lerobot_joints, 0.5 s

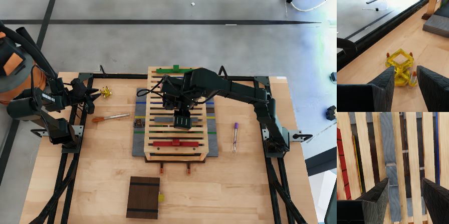R joints -8 122 134 -89 1 -4, 73 -22 241, 7 24 -97, 100 -9 5, 36. L joints 104 85 11 22 57 47, 246 368 59, 51 -74 -43, -82 -57 0, 24. Camera -297 12 1047, 41 1 -91, 2 -100 0
{"right_j1.pos": -8.1, "right_j2.pos": 122.3, "right_j3.pos": 134.2, "right_j4.pos": -88.8, "right_j5.pos": 1.1, "right_j6.pos": -4.3, "right_grip.pos": 45, "left_j1.pos": 104.5, "left_j2.pos": 85.0, "left_j3.pos": 10.5, "left_j4.pos": 22.0, "left_j5.pos": 56.9, "left_j6.pos": 47.3, "left_grip.pos": 30}

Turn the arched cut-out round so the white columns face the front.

{"right_j1.pos": -8.0, "right_j2.pos": 123.3, "right_j3.pos": 133.5, "right_j4.pos": -88.6, "right_j5.pos": -2.7, "right_j6.pos": -9.2, "right_grip.pos": 38, "left_j1.pos": 104.5, "left_j2.pos": 85.0, "left_j3.pos": 10.5, "left_j4.pos": 22.0, "left_j5.pos": 56.9, "left_j6.pos": 47.3, "left_grip.pos": 30}
